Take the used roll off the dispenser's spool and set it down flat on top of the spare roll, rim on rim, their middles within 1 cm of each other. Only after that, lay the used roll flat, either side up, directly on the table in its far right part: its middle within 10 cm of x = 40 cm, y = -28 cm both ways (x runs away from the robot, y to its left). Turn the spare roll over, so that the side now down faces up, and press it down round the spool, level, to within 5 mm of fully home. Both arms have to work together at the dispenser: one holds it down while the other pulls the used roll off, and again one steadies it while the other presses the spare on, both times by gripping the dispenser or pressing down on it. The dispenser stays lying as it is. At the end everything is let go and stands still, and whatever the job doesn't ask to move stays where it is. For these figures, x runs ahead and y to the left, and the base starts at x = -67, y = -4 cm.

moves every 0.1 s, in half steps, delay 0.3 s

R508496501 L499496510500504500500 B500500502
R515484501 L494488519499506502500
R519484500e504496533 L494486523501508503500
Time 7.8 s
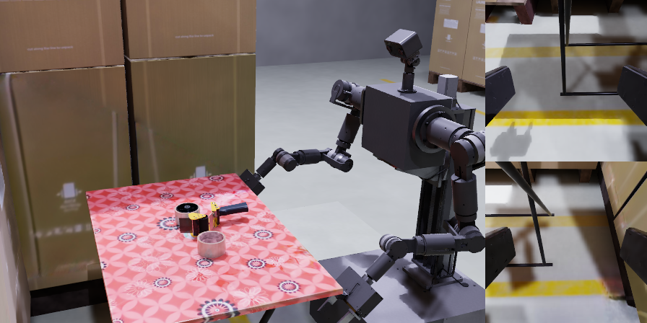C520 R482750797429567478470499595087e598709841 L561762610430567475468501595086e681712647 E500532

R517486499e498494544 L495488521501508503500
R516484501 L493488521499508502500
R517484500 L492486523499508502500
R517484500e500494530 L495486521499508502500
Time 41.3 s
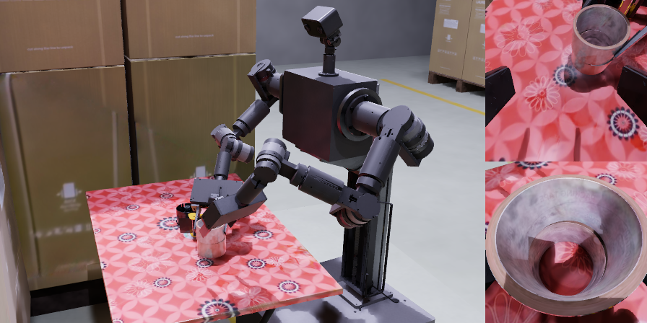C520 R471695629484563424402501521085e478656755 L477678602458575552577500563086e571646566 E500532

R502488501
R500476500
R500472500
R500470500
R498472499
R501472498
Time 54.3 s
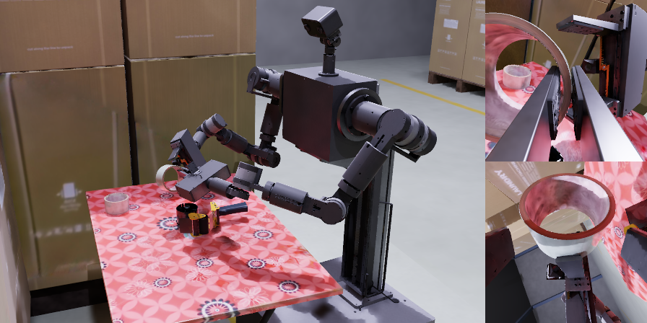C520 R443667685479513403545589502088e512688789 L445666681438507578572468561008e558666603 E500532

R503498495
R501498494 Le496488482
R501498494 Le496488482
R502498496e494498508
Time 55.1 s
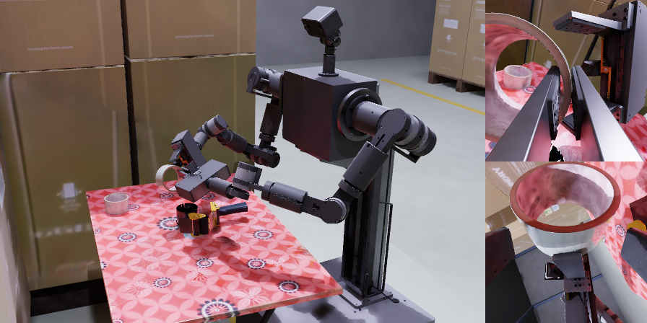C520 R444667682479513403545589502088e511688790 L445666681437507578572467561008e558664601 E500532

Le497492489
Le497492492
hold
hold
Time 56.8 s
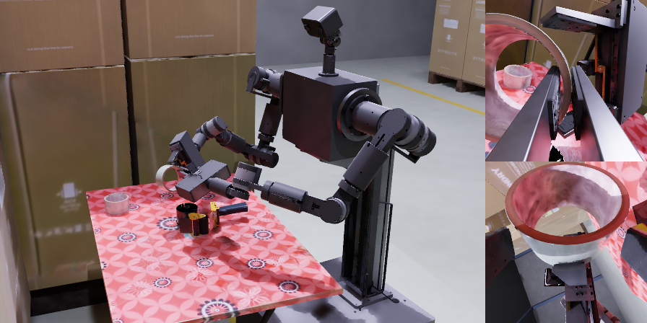C520 R443667680478514403545589503088e509687789 L445666681438507578572467561008e557663599 E500532

R494504495
R494502495
R496500495
R495502497
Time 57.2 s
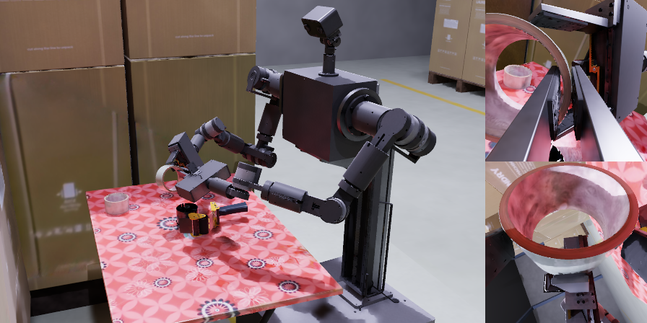C520 R442668678478514403545589503088e507687789 L445666681438507578572467561008e557663599 E500532

R495502497
R497502496
R496502495
R497500496
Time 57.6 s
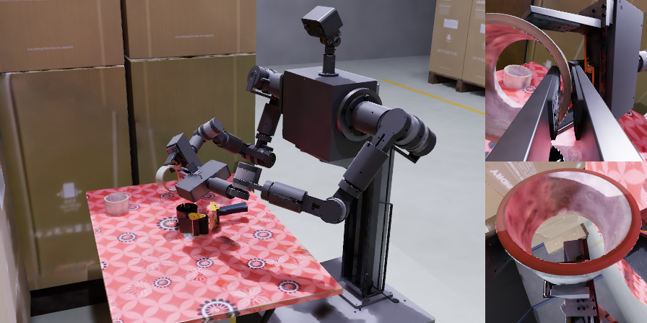C520 R440669677478514403545589503088e506686789 L445666681438507578572467561008e557663599 E500532

R496500498
R495502497
R496502495
R496500495e490496506
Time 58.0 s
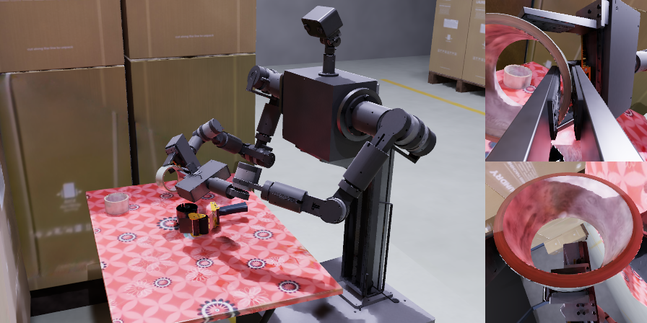C520 R439669677478514403545589503088e506686789 L445666681438507578572467561008e557663599 E500532

R495500497e489496508
R496502498
R498500499500500500460
R500498500500500500460
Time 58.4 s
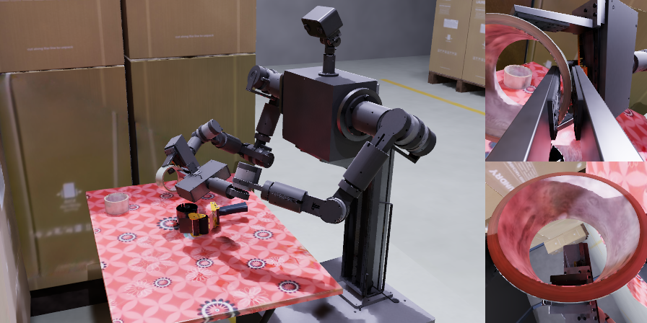C520 R439669675479514403545589503088e505686789 L445666681438507578572468561008e557663599 E500532

R500500500500500500460
R500500500500500500460
R500500500500500500460
hold
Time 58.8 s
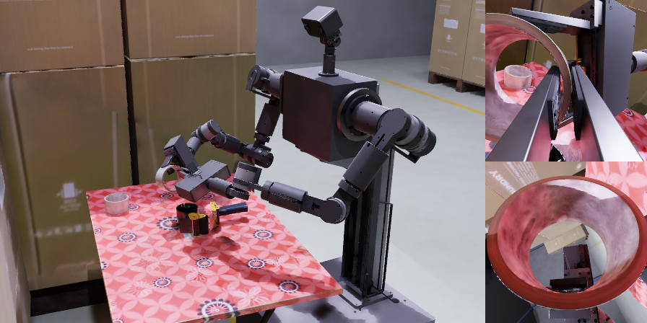C520 R438670675478514403545589503087e504686789 L445666681437507578572468561008e557663599 E500532

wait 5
L500498500502500501525
L500498500502500501525
L500500500501500498510
hold
hold
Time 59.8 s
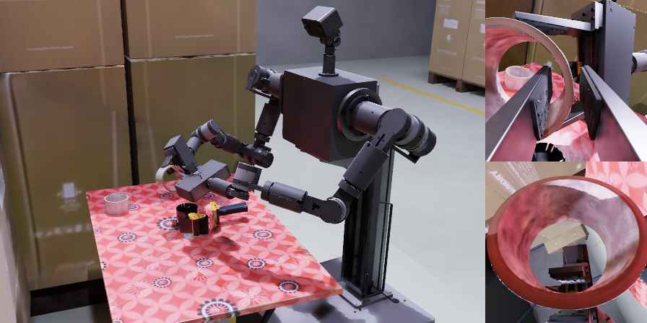C520 R438670675478514403545589503087e504686789 L445666681437507577572468561026e557664599 E500532

hold
hold
hold
L507498490
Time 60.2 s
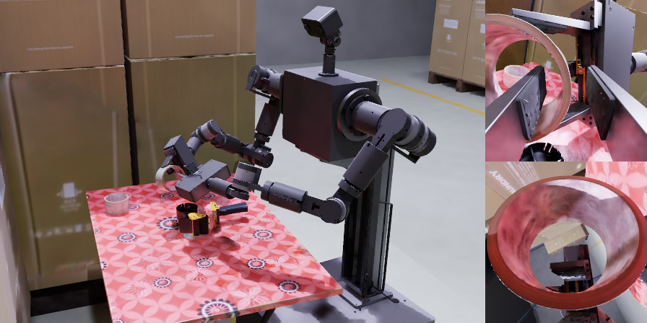C520 R438670675478514403545589503087e504686789 L445666681437507578572467561031e557664599 E500532

L514496480
L515496479
L515494479498500499500
L516496477
L511498483
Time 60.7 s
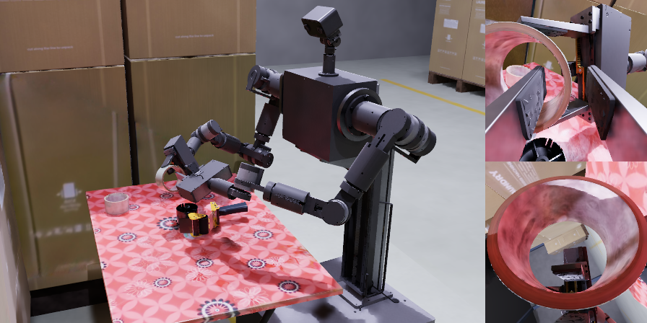C520 R438670675478514403545589503087e504686789 L447665678437507578572467561031e559664597 E500532

L507502490496500500500
L510508494492500498500
R504502500508492511490 L512512490490500497540
R509506500515486523490 L513512488489500499540
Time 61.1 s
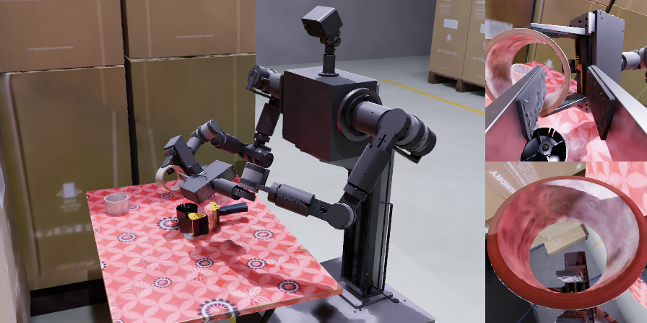C520 R438670675478514403545589503087e503686789 L450664675438508578572467561031e561664592 E500532

R509508500518484527490 L515512488487500498531
R509510500518484527490 L515514488488500496514
R506508501518484527490 L514512487487502498500e509506496
R508508502518482527490 L513512488487502498500e512514504
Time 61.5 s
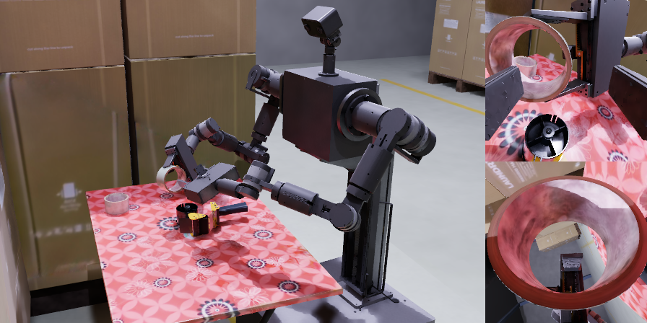C520 R439670675483518403535593511087e499684791 L453667673438515577571470563077e562662587 E500532

R509510500518482527490 L513512488490500497500
R507510499518484527490 L514512489490500497500
R506508501516484526490 L515512488487500498500
R508508502516484526490 L515512488487500498500e512514504
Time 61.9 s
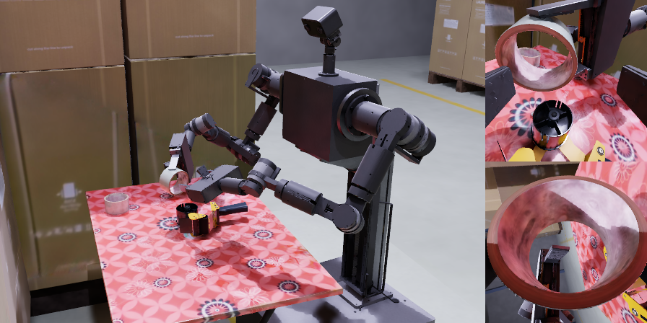C520 R441672675490527404515596526087e491681793 L455669671439522576571474565085e564661585 E500532

R508508502518484527490 L514514487488500496500e512520511
R508510502518484527490 L513514488490500497500
R506510501518484527490 L514512489489500499500
R506510501518484527490 L515512488488500496500
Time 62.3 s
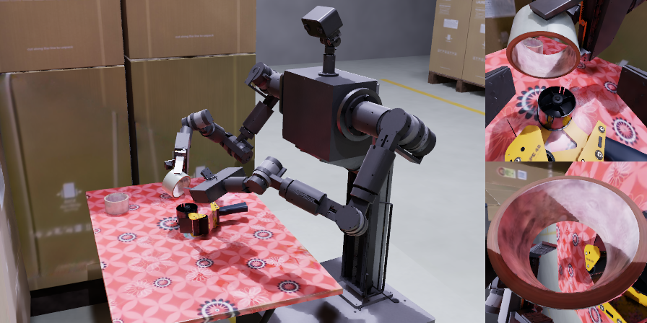C520 R443675675496539408489591540087e483676793 L459672668439531573571479567085e566662582 E500532

R506508501518484527490 L514512489488500496500e505510507
R506508501518484527490 L512512490489500499500e507516513
R506510501517484529490 L512514490490500497500
R506510501518484527490 L513516491490502497500
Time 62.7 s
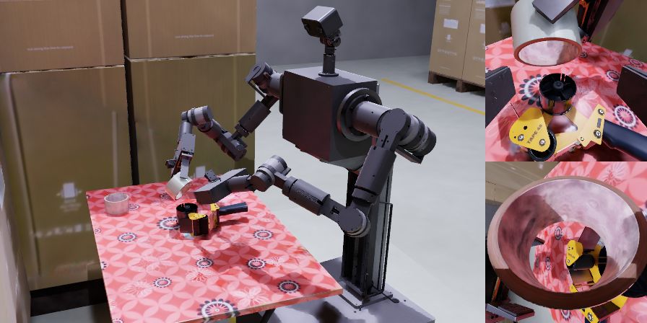C520 R445677675498549413469582547087e478672792 L462675666440537571571482568085e567662582 E500532

R506510501518484527490 L511518492488502496500
R504510500518484527490 L509518496488500496500e501514516
R504510502518484527490 L507520499487500498500e501520525
R504510502517482529490 L505522503490500497500
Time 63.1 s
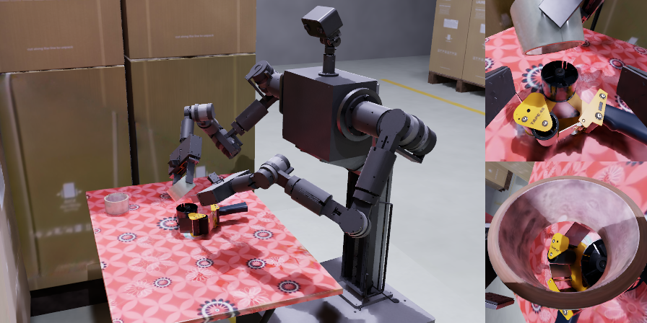C520 R446679676497561421444564552087e472667790 L465679664442544568571487569085e568664583 E500532

R504510500516484526490 L500520504490500497500
R503508499515486523490 L498518508490500497500
R500506500510490516490 L497510505494500499500e495510522
R502504501511492514490 L497510505494500499500e495512527
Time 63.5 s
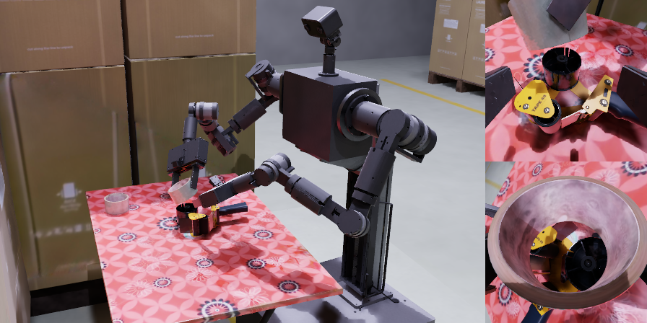C520 R447682676493570429426544551087e469662787 L466683663443551564571492570085e568666585 E500532

R502506501511490517490 L496512507492500498500
R502506501511488519490 L496510507494500499500
R502506501510490516490 L496508507
R500506500509492513490 L495508504e499512524
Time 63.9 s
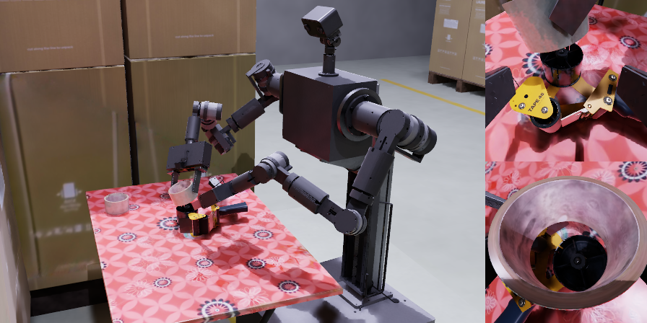C520 R447683676488575435417528548087e467659784 L466686665443556561571495570085e566667589 E500532

R500506500509492513490 L495508504e500514527
R500504500507492513490 L498508508
R500502500505496507490 L498504504
R500502500503498504490 L498504504
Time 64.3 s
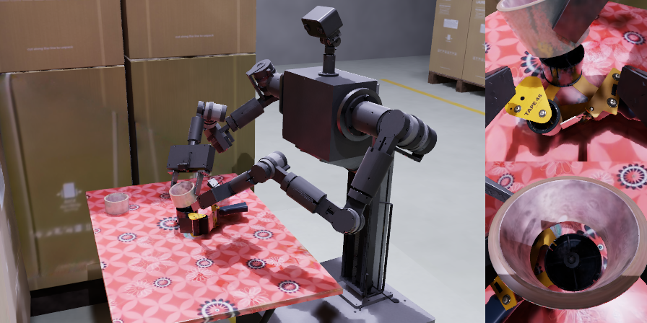C520 R448685676484578440411515543087e465657782 L465687666443557560571496570085e565668592 E500532

R500502500503498504490 L498504504
R500504500 L498504504e498506517
R500504500503498504490 L498504504e497506519
L498504504
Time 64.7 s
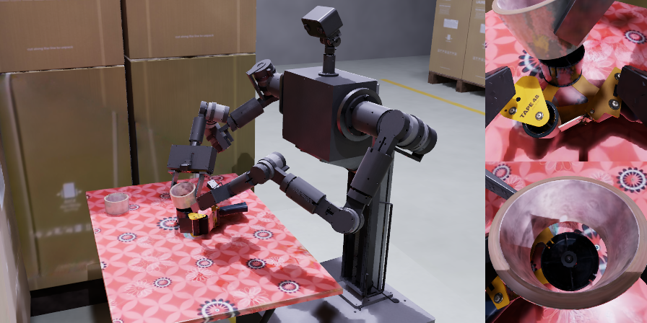C520 R448685676482579442409509540087e465656781 L464689667444557560571496571085e565669594 E500532

R500502500501498503490 L498504504
R500502500503498504490 L498504504
R499504502 L499504502
R500504500 L500506500
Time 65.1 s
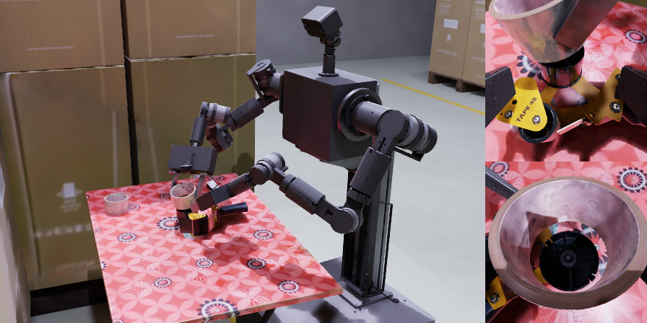C520 R448686676481580443408506539087e465656780 L464690668444557560571496571085e565670596 E500532

R500504500 L500506500
R500504500 L500506500
R500504500 L500506500
R500502500 L500504500
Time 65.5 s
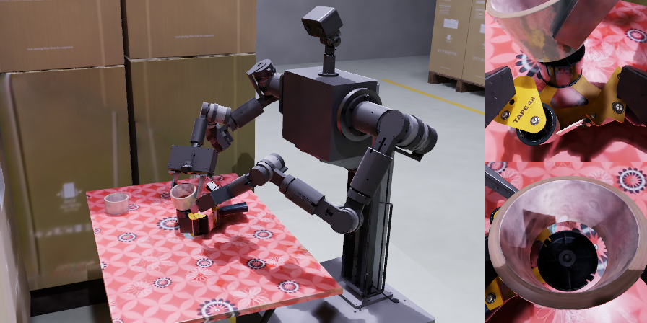C520 R448686676480580444408504539087e465655780 L464691668444557560571496571085e565670597 E500532

hold
hold
hold
hold
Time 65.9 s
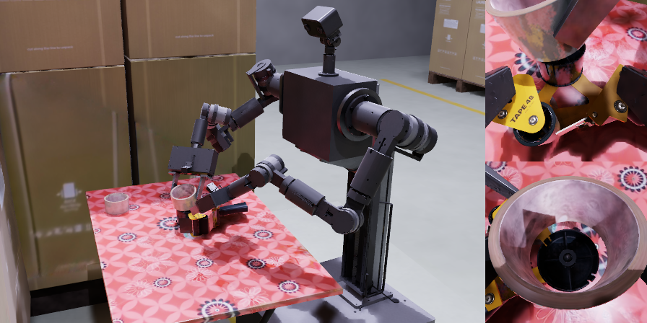C520 R448687676480580444408504538087e465656780 L464692668444557560571496571085e566671597 E500532

R498508499 L500504500
R499516497 L500508500
R501518498498500499490 L500506500
R500516500 L500506500
R500510500
R501508503
R502510505 L500504500
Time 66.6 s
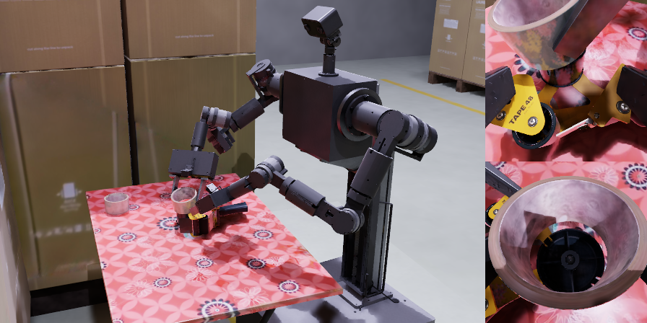C520 R449690676481580443408505538087e466657781 L463692668443556560571497570085e566671597 E500532

R503508504e494494512 L500504500
R502504505e491490513
R502500510
R503500511
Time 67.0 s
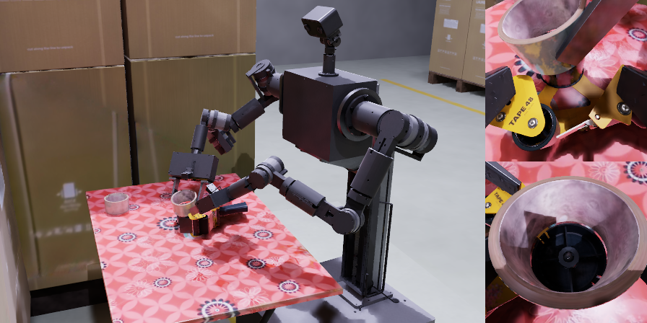C520 R448692676481580443408505538087e467658782 L463692668443556560571497571085e566671597 E500532

R503500508
R502502505495500502490
R501504503488500505490
R501506503487502504490
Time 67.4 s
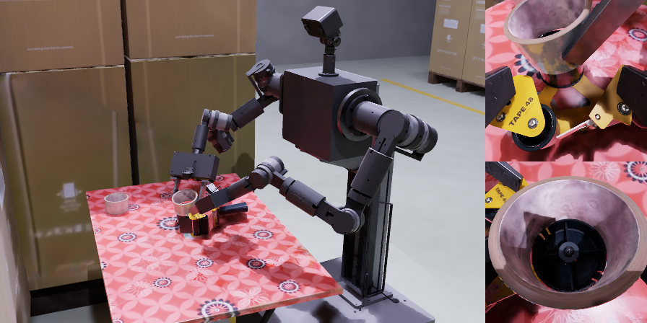C520 R449692677480580443407504538087e466658785 L463692668443556560571497571085e566671597 E500532

R500506504489502503490
R502506505489500503490e503504533
R501506503489500503490e502502535
R498506504492500503490
